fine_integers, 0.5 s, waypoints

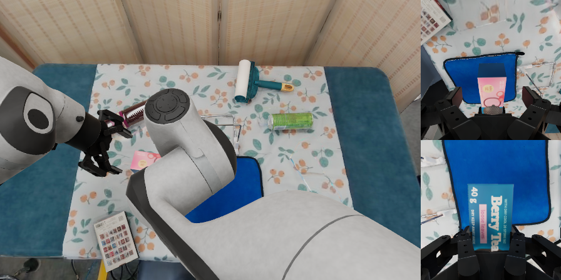R 416 51 186, 0 0 -100, -99 14 0, 42. L 437 202 249, -6 -42 -91, 99 -14 0, 85. Camera 215 -20 853, 39 1 -92, 1 -100 -1
41636,5069,18645,20594,-23717,-21,4228,43728,20242,24873,21282,18494,-4661,8491

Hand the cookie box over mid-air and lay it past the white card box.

41473,4916,18586,20580,-23697,10,231,42938,15049,19331,21204,18461,-4791,8500
